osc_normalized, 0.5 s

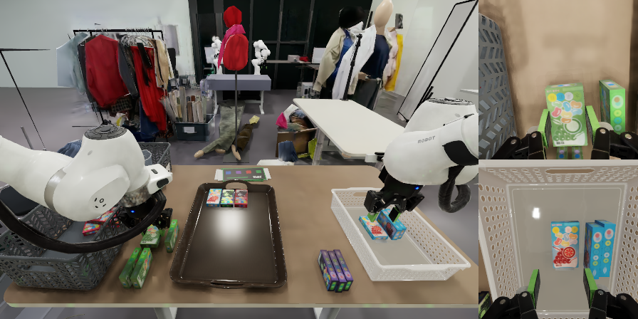R 432 -412 78, 8 1 -100, 3 -100 0, 58. L 410 252 36, 17 0 -99, 0 -100 0, 45. Camera -17 0 532, 86 0 -51, 1 -100 0

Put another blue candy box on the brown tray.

[0.000, 0.000, 0.000, 0.000, 0.000, 0.000, -0.36, 0.169, -0.304, 0.292, 0.097, -0.012, -0.019, -0.04]
